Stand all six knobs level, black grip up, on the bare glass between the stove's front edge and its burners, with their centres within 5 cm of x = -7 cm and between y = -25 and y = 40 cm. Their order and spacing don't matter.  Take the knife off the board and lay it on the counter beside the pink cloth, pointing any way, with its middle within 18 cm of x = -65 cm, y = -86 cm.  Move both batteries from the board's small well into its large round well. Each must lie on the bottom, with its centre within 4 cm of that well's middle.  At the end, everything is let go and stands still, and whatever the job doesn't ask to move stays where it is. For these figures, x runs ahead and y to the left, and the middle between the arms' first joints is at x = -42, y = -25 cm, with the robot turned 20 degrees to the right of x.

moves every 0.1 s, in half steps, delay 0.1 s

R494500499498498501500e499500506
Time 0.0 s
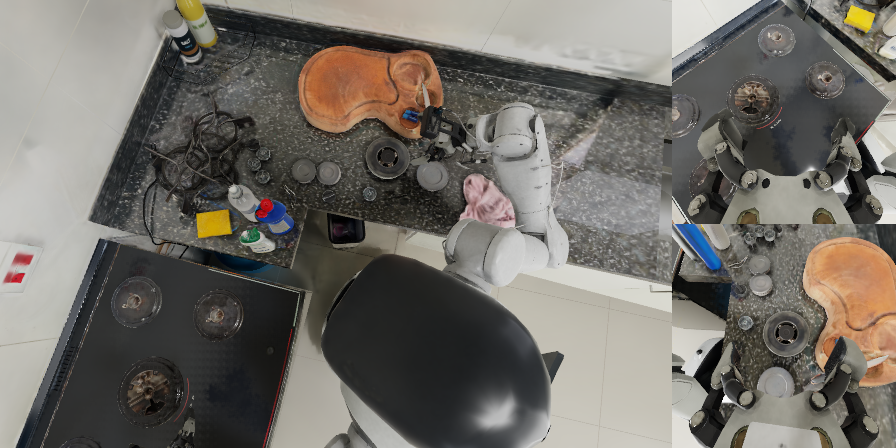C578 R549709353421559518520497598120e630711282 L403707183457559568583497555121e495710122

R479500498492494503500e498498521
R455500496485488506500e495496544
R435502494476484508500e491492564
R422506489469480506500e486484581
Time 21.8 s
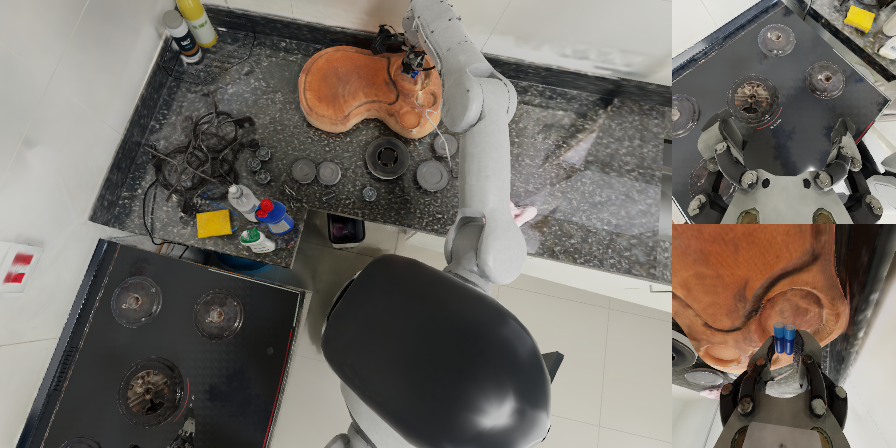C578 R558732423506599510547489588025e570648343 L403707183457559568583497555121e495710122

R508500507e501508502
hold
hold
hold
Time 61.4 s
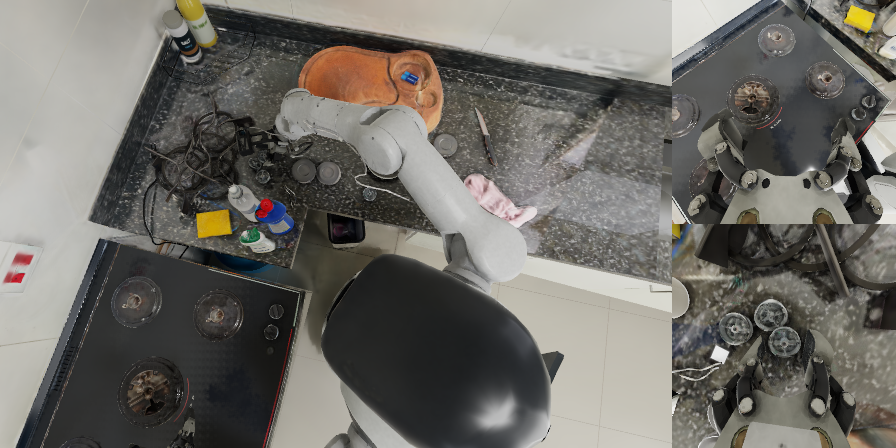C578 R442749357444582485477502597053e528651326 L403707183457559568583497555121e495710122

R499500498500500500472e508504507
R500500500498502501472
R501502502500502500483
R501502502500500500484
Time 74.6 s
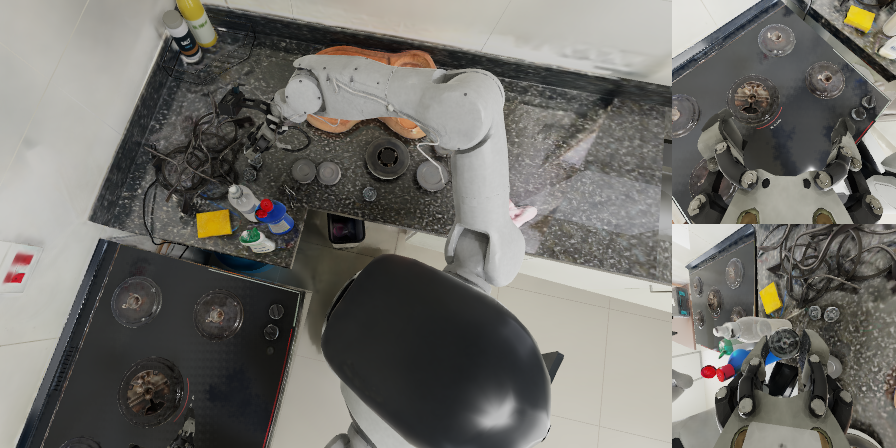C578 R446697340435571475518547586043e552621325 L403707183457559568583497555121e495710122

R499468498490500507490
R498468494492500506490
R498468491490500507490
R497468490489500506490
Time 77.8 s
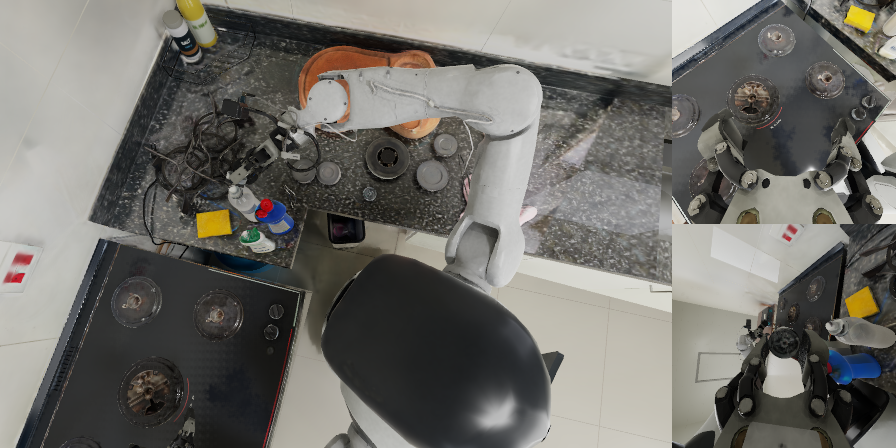C578 R445667310419528448499587549043e569622330 L403707183457559568583497555121e495710122

R502492469494500505490
R500490470491500504490
R500490470491500504490
R501492472491500504490
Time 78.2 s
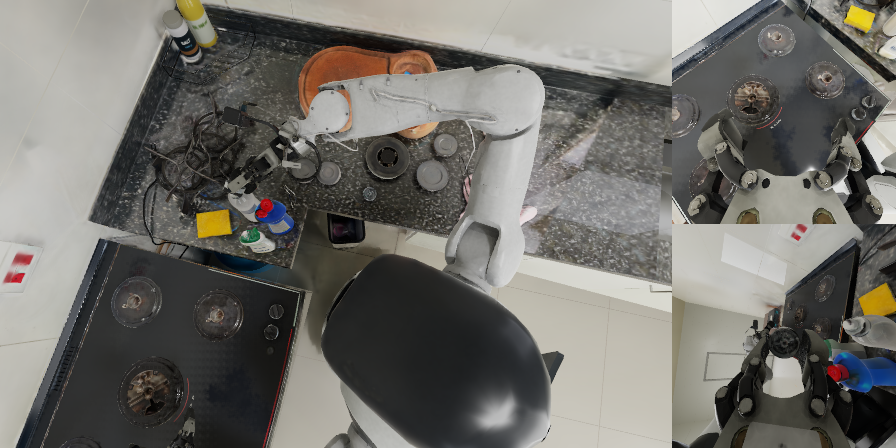C578 R445666305419523447496590544043e570622331 L403707183457559568583497555121e495710122

R501492472491500504490
R500494473492500503490
R501494472492498503490
R501492472491498504490
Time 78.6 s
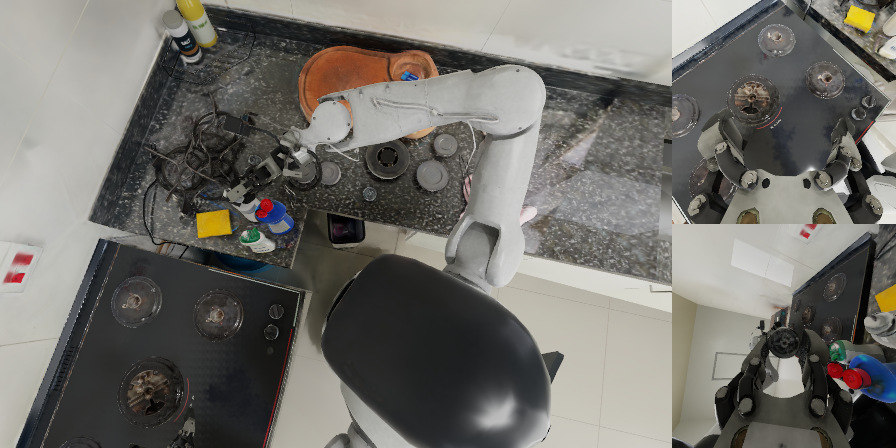C578 R445664299418517445493592539043e570623331 L403707183457559568583497555121e495710122

R500494470491500504490
R500494470491500504490
R500494470492500503490
R500494470492500503490
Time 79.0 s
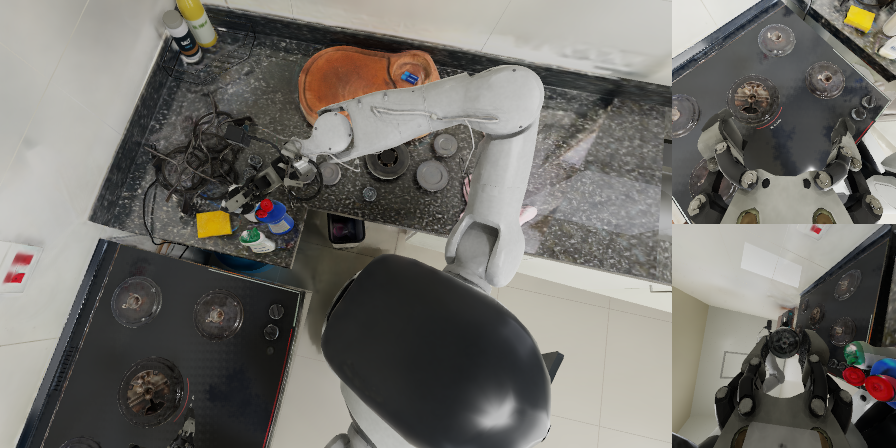C578 R445662293418511444490594533043e570623331 L403707183457559568583497555121e495710122

R502494469491500504490
R501496472492500503490
R501496472492500503490
R500492470491498504490
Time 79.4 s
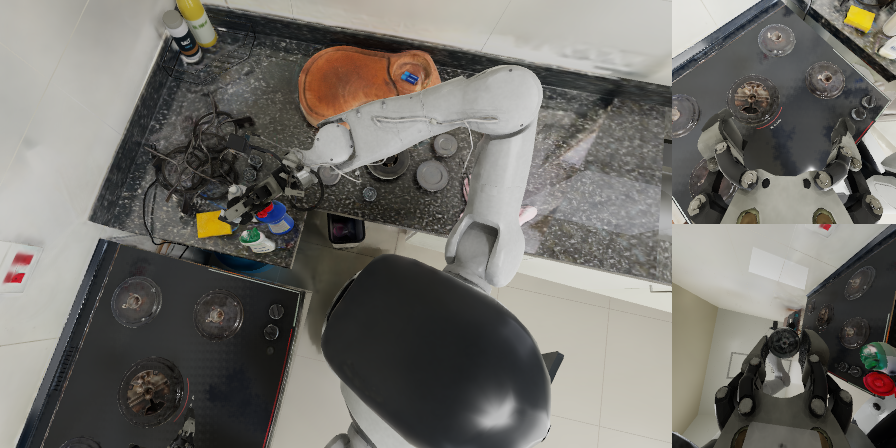C578 R446661288417505445487595528043e569624331 L403707183457559568583497555121e495710122

R500494467492498503490
R499496468492500503490
R500496467491500504490
R502496469492500503490
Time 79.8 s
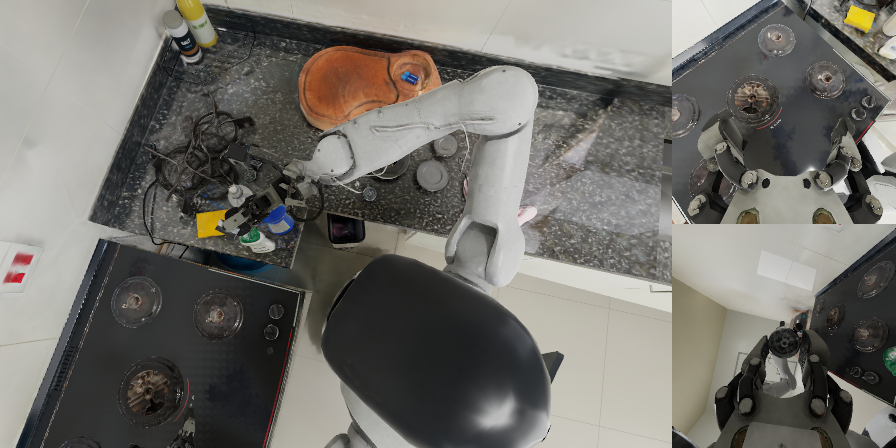C578 R446659282417499444484596522043e567624331 L403707183457559568583497555121e495710122

R502496469492498503490
R500494470492498503490
R500498473492500503490
R501496474494500502490
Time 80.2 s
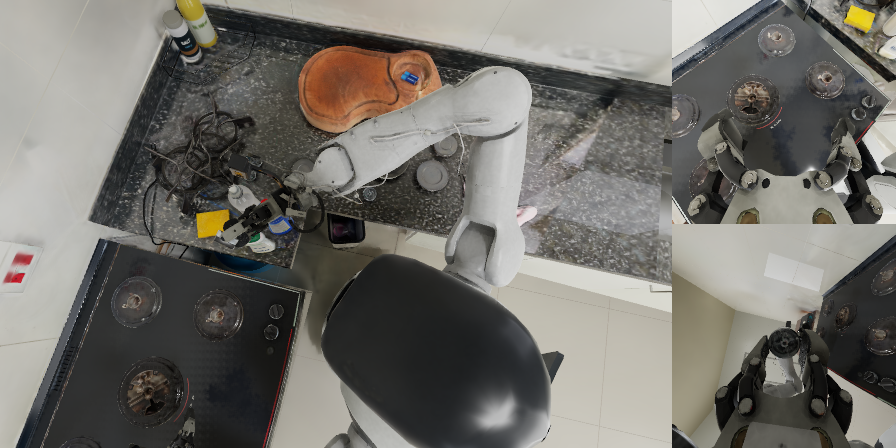C578 R446657277417493444481597516043e565624331 L403707183457559568583497555121e495710122

R500498477496498501490
R500496480495500504490e493514508
R500498483495500504490e493516510
R501500484
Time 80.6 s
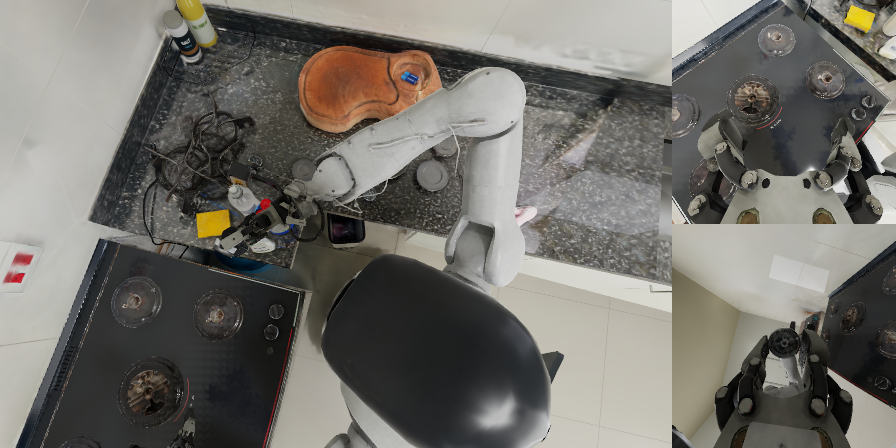C578 R446657273417489445479597513043e563625332 L403707183457559568583497555121e495710122

R500498487496500501490
R501498484
R501498484496500501490
R500498487e496516511
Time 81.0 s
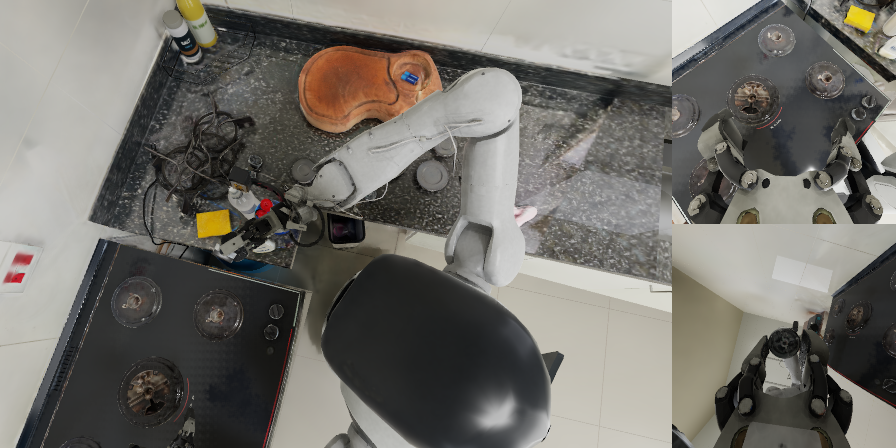C578 R446656270417487445478597510043e562627332 L403707183457559568583497555121e495710122

R500500490e497520512
R500498493497500502490
R501498492
R500502490497498500490
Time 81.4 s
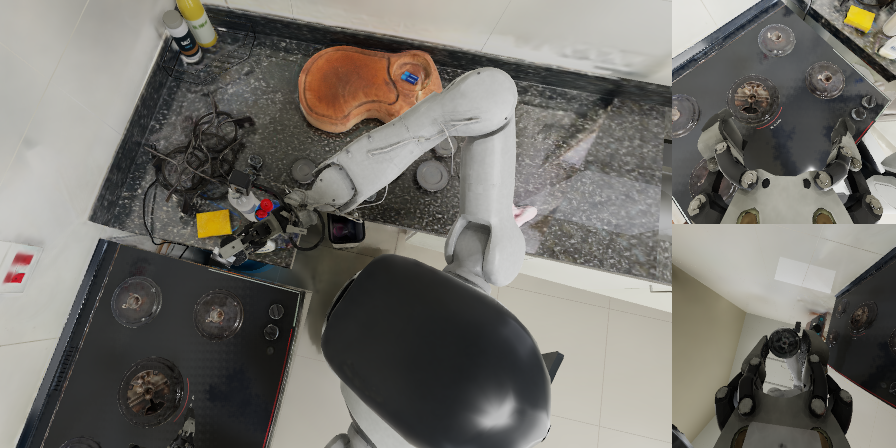C578 R446655269417485446477597509043e562629334 L403707183457559568583497555121e495710122

R500498490
R500498490498500501490
R500498490497500502490e496516508
R500500487e496520511
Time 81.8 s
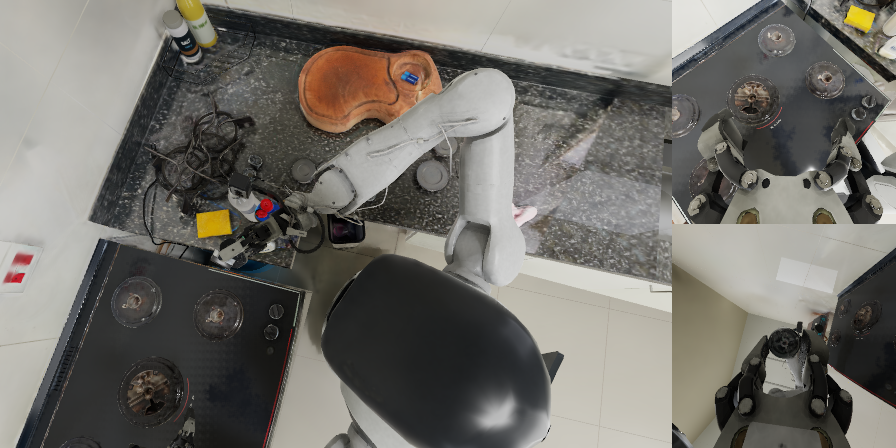C578 R446655267418484446476597507043e561629334 L403707183457559568583497555121e495710122

R500500493
R501498492498500501490
R501500494
R501502494
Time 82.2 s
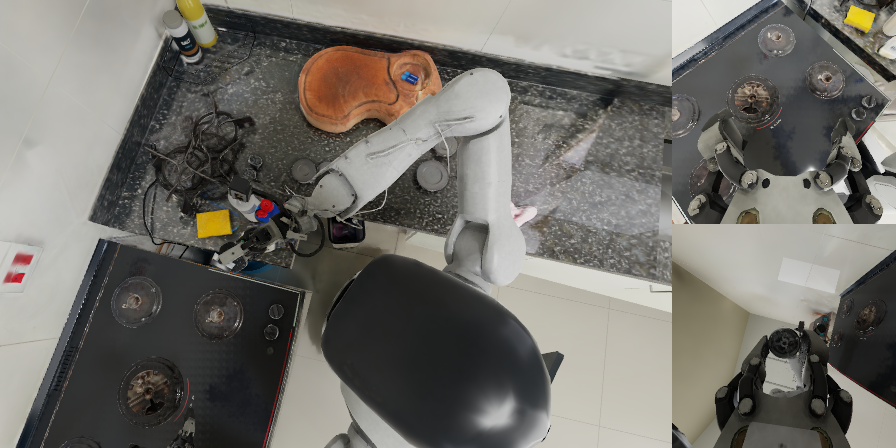C578 R446655266418482446476597506043e560631335 L403707183457559568583497555121e495710122

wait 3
L498498501e499498498
L495490506501502504500e495494496
L489482516503504508500e488488491
L486474525502508509500e482480486
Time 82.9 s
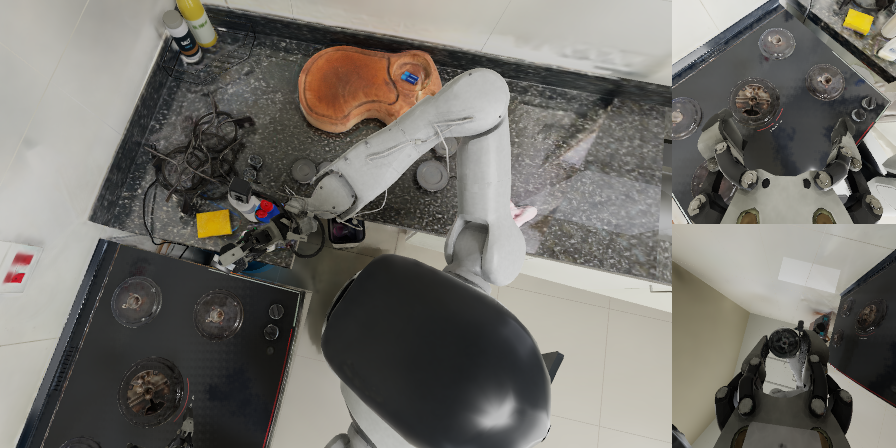C578 R446655265418482446476597506043e560631335 L402706184456557569584498554121e495709121

L484466532501510512500e477474482
L483458540505512516500e473468480
L483454548506514518500e470464480
L486452555505516516500e464456479
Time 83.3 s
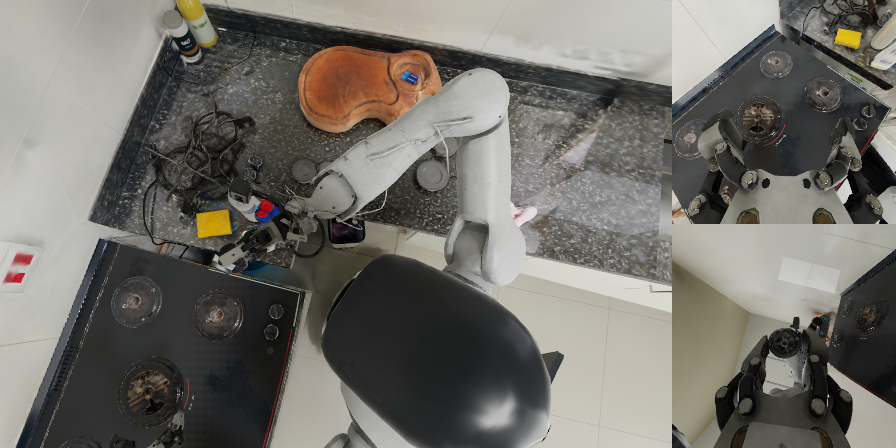C578 R446655265418482446476597506043e560631335 L399697192456550574588505548121e490704118

L490446563504520519500e459448478
L496444568506522521500e457442480
L502444573506524518500e457438482
L510446577508526517500e455434486
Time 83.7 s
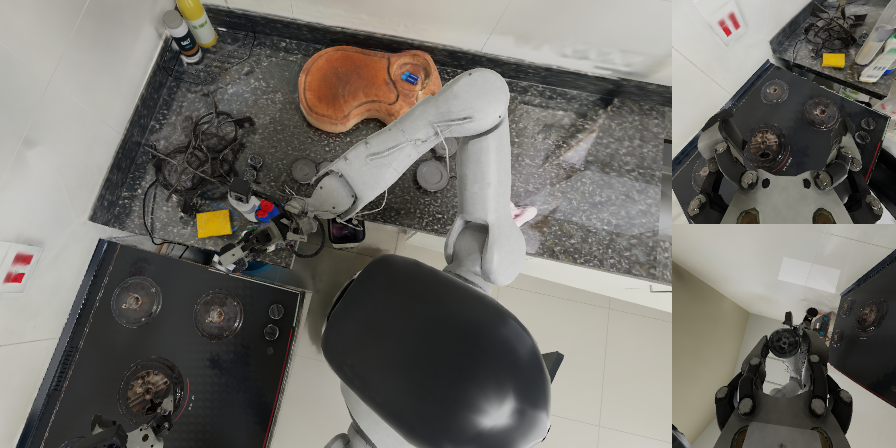C578 R446655265418482446476597506043e560631335 L397685205461540583592516536121e482693114

L519446578508528517500e456430491
L527454580506530515500e455426494
L534458579508532514500e456422501
L542462579508532511500e456420505
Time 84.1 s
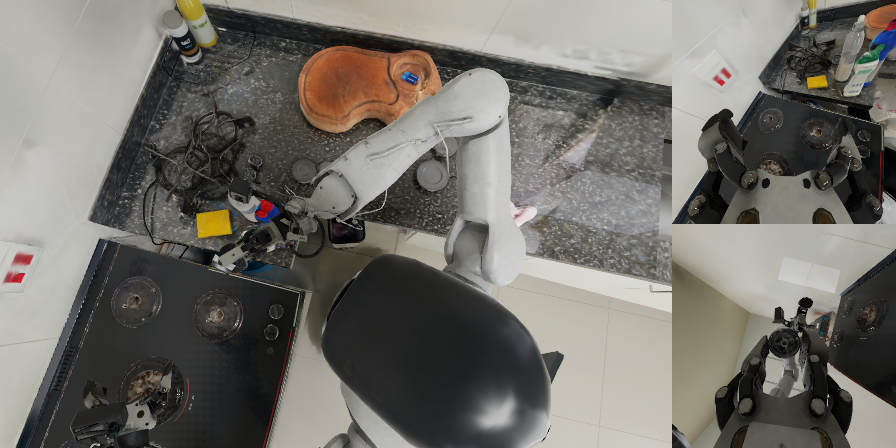C578 R446655265418482446476597506043e560631335 L402672222476529593595526517121e473678112

L548466574506532508500e458418511
L553472570505532506500e460418517
L555476564506532505500e464420522
L558482557507532502500e468422527
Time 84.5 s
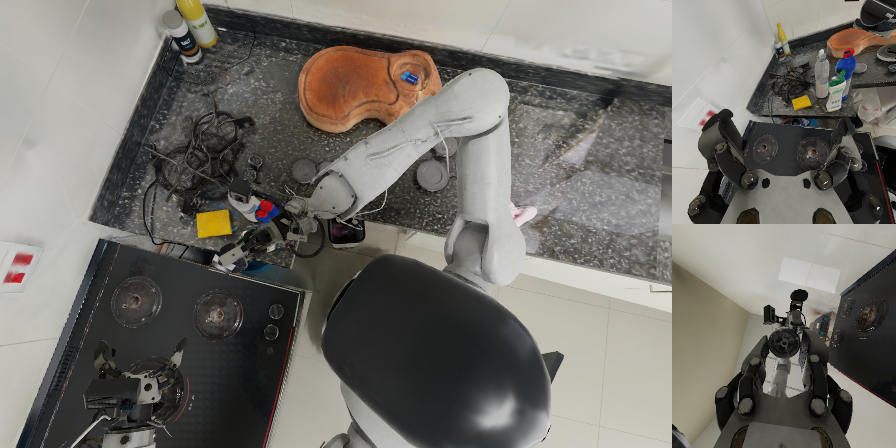C578 R446655265418482446476597506043e560631335 L413664237497521598595532496121e464662115

L558486554504530499500e470424533
L558486547503528498500e474426535
L554486539505528496500e477430540
L551490534504526495500e480434540
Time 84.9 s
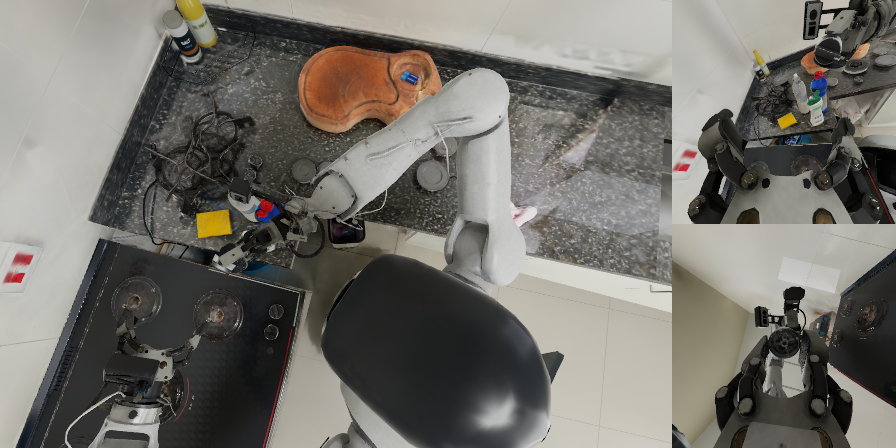C578 R446655265418482446476597506043e560631335 L426659248519515597592532477121e458647121

L547496530501522494500e484440542
L545496524501520494500e487446540
L539494518501520494500e490452540
L532494516501518494500e492458539
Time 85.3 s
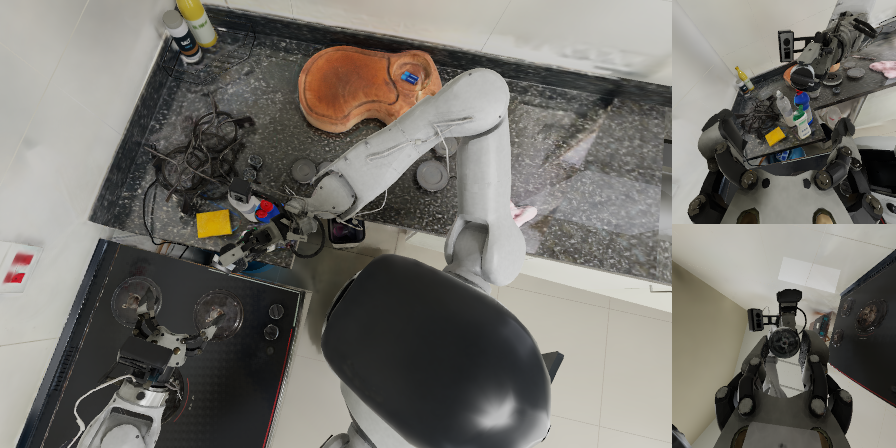C578 R446655265418482446476597506043e560631335 L436656254536511593588529463121e455635129

L526498515500514493500e494464535
L523500510500510493500e496472528
L518500507499508496500e498478521
L512498506499506498500e498484517
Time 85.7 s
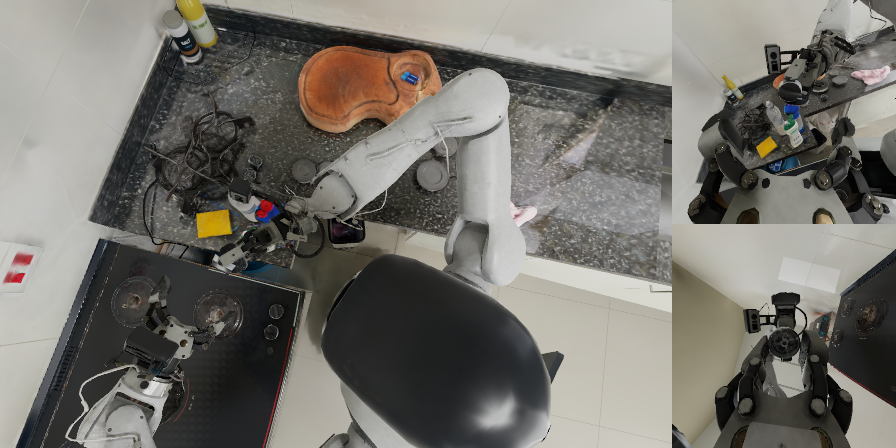C578 R446655265418482446476597506043e560631335 L442655256545508589585525454121e454628136

L505498504e498490511
L501502502e499496506
hold
hold
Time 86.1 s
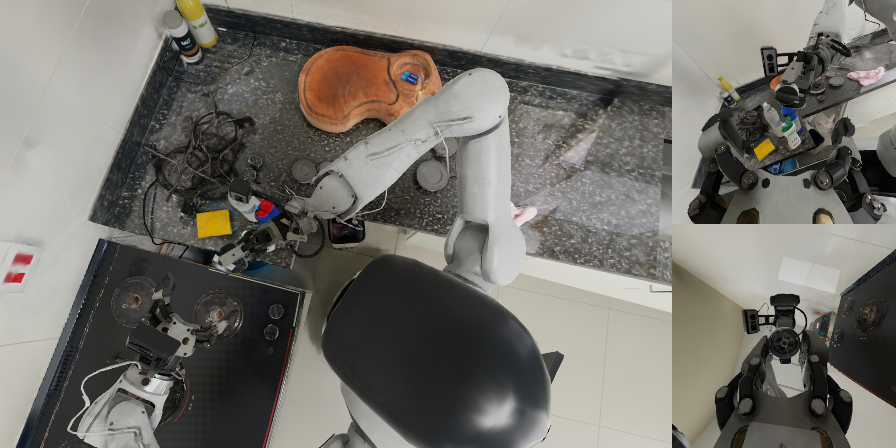C578 R446655265418482446476597506043e560631335 L443655257547508588585525453121e454626138

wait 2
L507500512502500499468
L515502526502500499468
L521504532500502500460
L519504528498502501464
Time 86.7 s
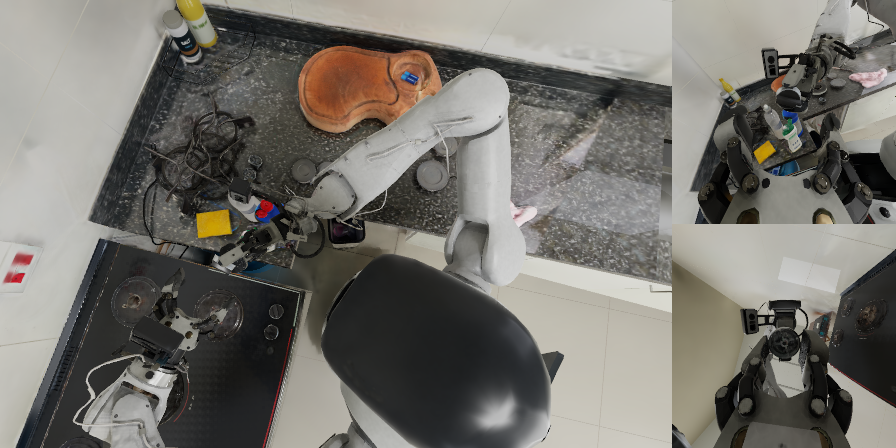C578 R446655265418482446476597506043e560631335 L445655260547507588585525453087e453625140

L516504521497502500476
L512502516499502498489
L511502514
L510500513
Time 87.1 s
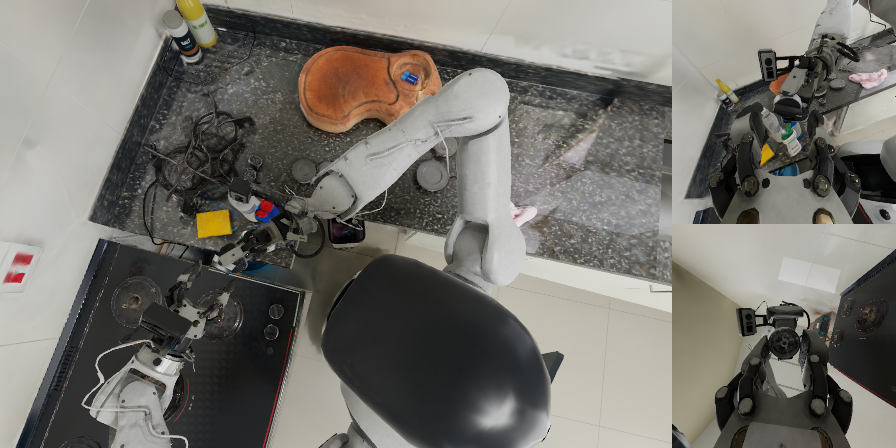C578 R446655265418482446476597506043e560631335 L447655264547508588585524452057e453623144

L508500511e504486515
L507502510e504486515
L506502508
L506500508
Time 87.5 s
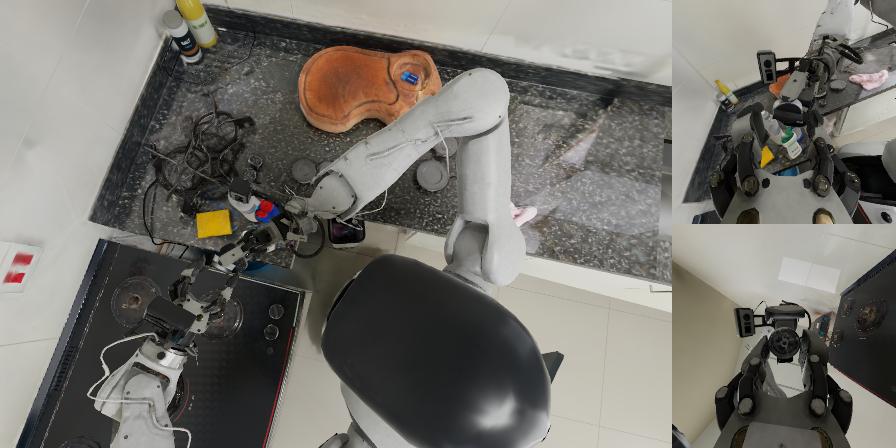C578 R446655265418482446476597506043e560631335 L448655267547507588584524452056e453621146

L506500508
L505502504500500500471
L504502502500500500471
L501500502500500500483
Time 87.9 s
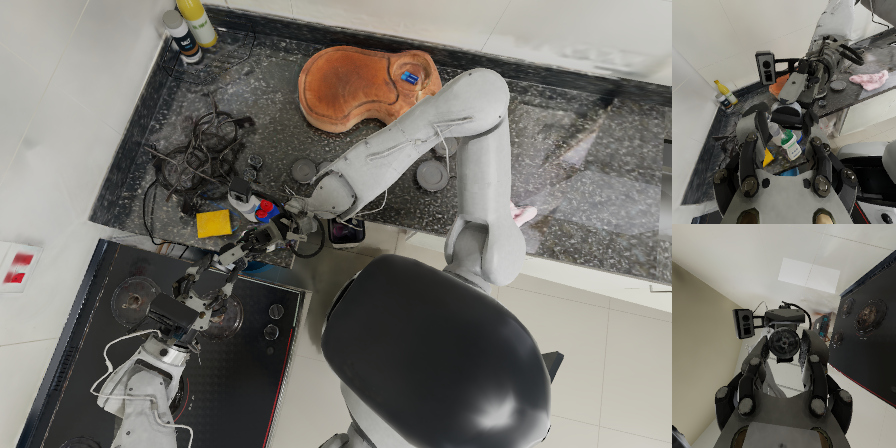C578 R446655266418482446476597506043e560631335 L449656268547507588584524452044e453620147

L500500500500500500484
L500500500500500500485
L500500500500500500485
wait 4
R500500500498500501514
R500500500498500501512
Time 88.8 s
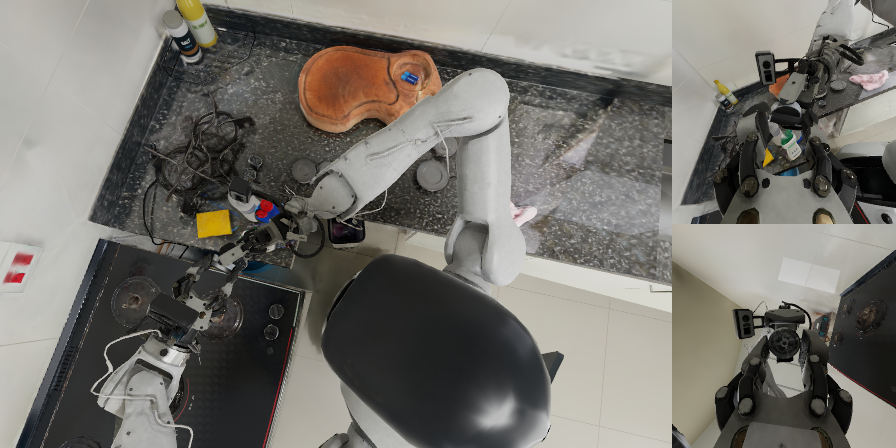C578 R446655265418482446475597505044e560631335 L449656268548507588584524452043e453620147

R500500500500500500509
R498500504
R496498505
R496498505
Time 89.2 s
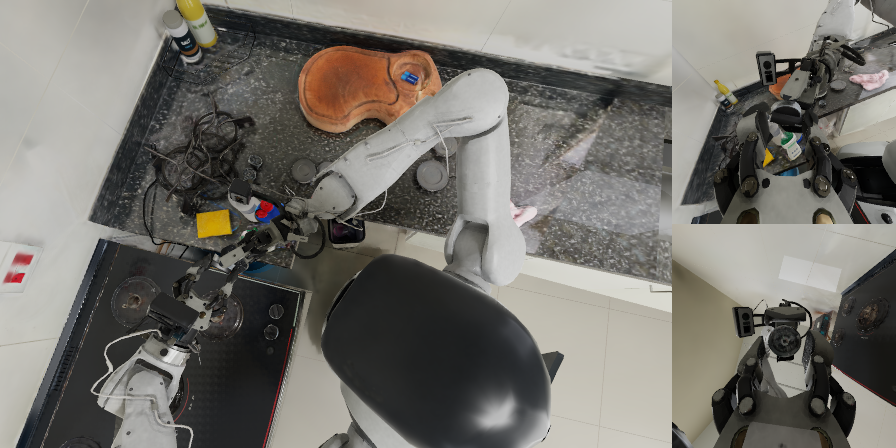C578 R446655265418482445475597505054e560631335 L449656268547508588584524452043e453620147

R498500504
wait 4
L488502474492498503490
L475504446485498506490
L468500437486498508490
L476516441484496509490
L485536444482496509490
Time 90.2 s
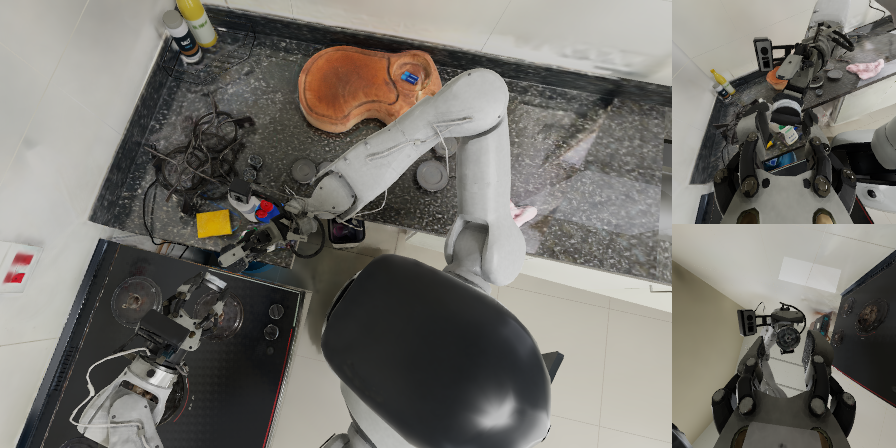C578 R446655265418482445475597505054e560631335 L445657258546518587584523451043e456621140

L495546444479496508490e530488473
L496546445479496508490e532482479
L499548446479498508490
L498550447479498508490
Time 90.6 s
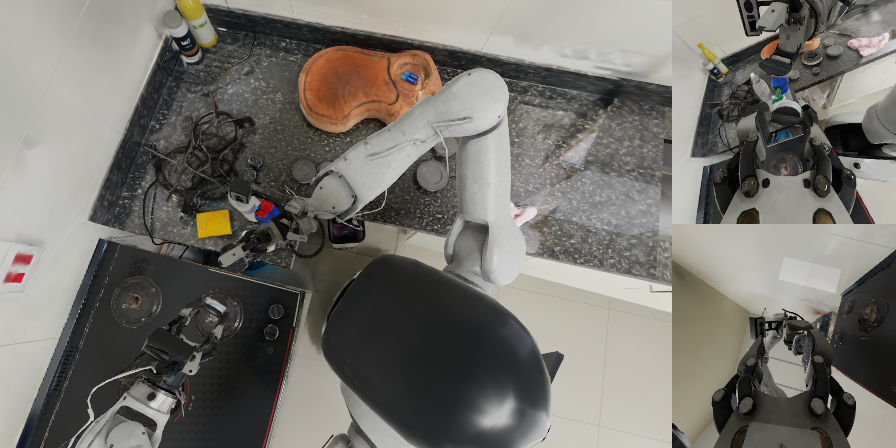C578 R446655265418482445475597505054e560631335 L443667246542534584584521450043e462619134

L499530466486498505490
L499530466488498504490e522476503
L500544453482498506490e529468506
L496554445476496508490
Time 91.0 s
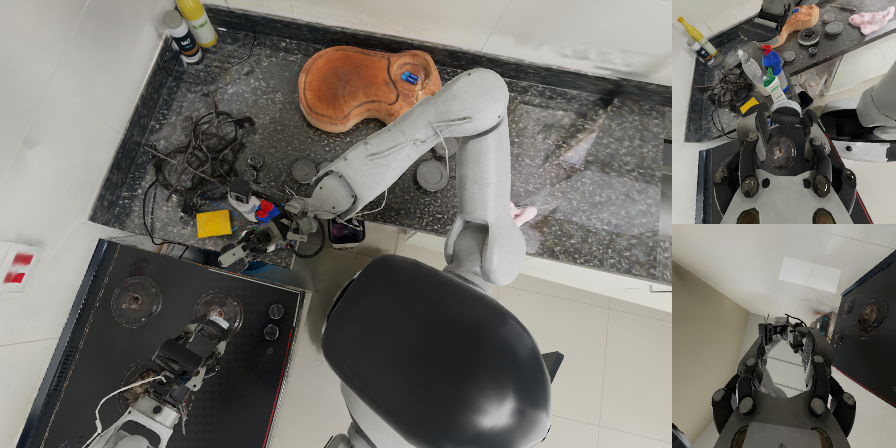C578 R446655265418482446475597505054e560631335 L443675238539545580583519448043e466617132

L500530467486498505490
L502530466486498505490
L500544453480498507490e526466518
L498552444478498507490e528458527
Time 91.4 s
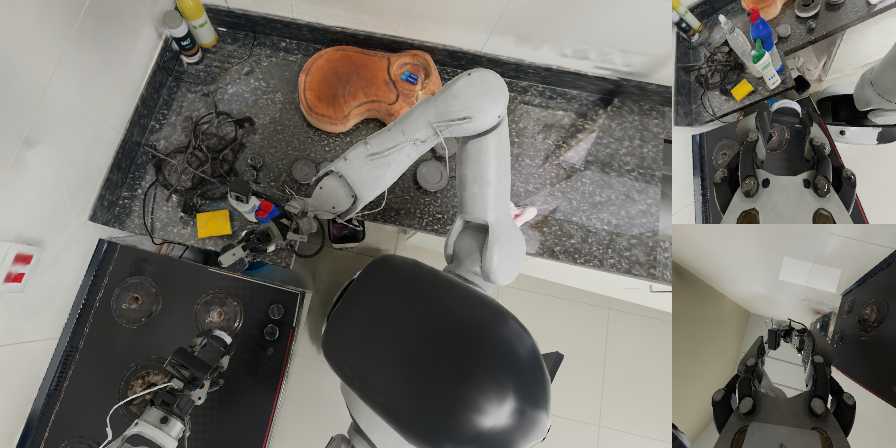C578 R446655265418482446475597505054e560631335 L442683229535556575584517448043e470614132

L498534464485498504490
L499532466486498505490
L498544454482498509490e521472524
L499550446479496508490e521466534
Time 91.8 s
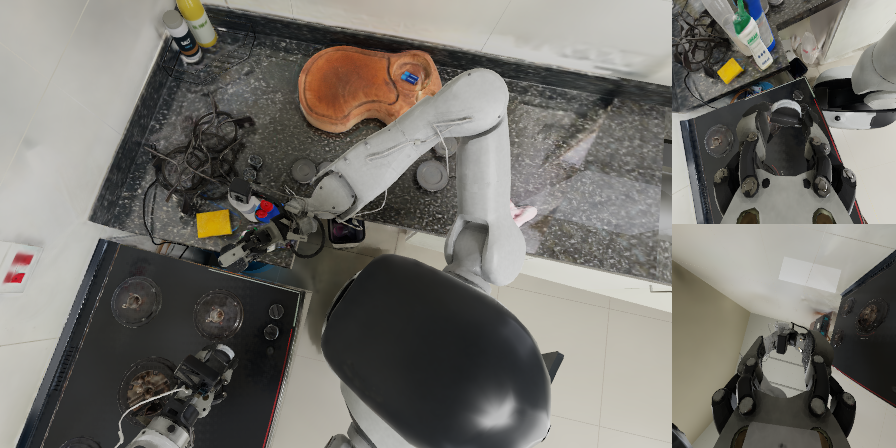C578 R446655265418482446475597505054e560631335 L441691221531567568583515447043e474608135

L500534463485496504490
L500534463485498504490
L498544451480498507490
L499550446479496508490e510474537
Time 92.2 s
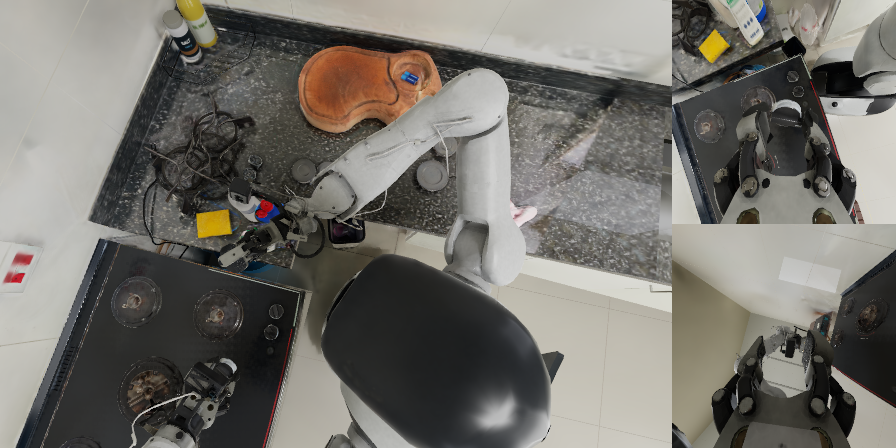C578 R446655265418482446475597505054e560631335 L441699212527576559584512447043e477604140

L502532466488498504490e506476541
L503536460484498502490
L500546450479498506490
L500552443478498507490
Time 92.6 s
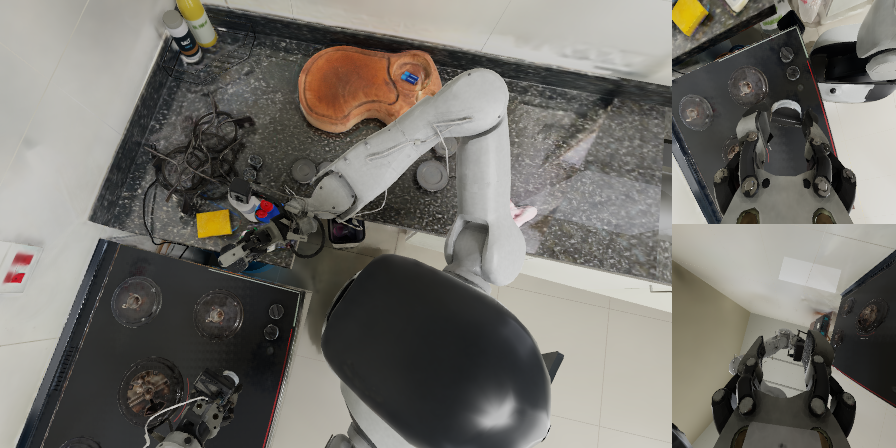C578 R446655265418482446475597505054e560631335 L440707203522583551584510447043e478601145

L501532464488498504490
L501532464486498505490
L498544451480498507490e494492525
L502552443478498507490e489494526
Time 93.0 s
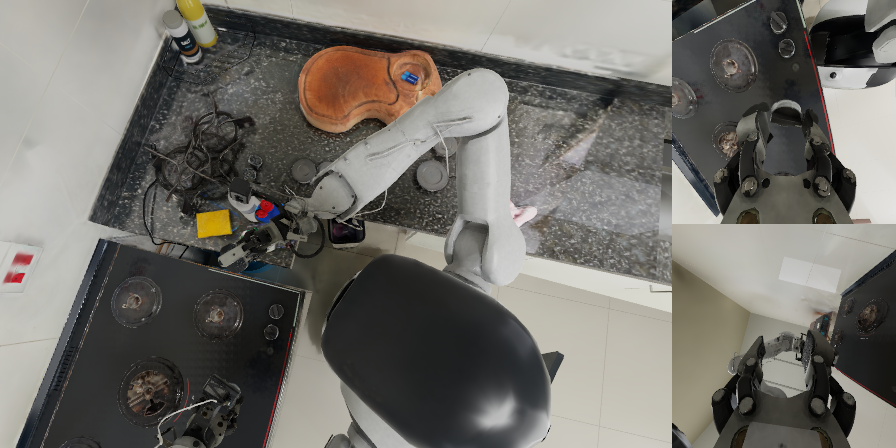C578 R446655265418482446475597505054e560631335 L439715195517590541585508447043e478600148

L504534462485498504490
L504532465487498502490
L498544451482496506490
L502552443478496507490
